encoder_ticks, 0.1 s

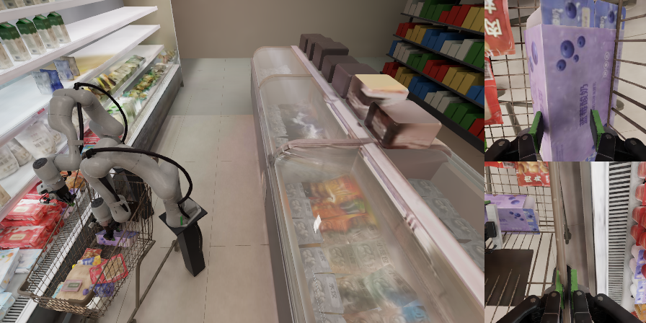R joints 26 13 10 -129 -4 139 1, 426 -90 309, -3 -4 -100, 63 -77 1, 10. L joints -36 43 -10 -140 -33 186 44, 317 109 71, 0 -8 -100, -81 -59 5, 59. Camera 408 1348 1426, -57 -54 -62, -69 72 0
2347,2197,2163,578,1997,3630,2058,10,1635,2541,1937,460,1677,4164,2544,59

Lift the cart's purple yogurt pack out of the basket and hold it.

2349,2218,2165,599,2000,3659,2058,0,1558,2516,1949,433,1652,4141,2502,58
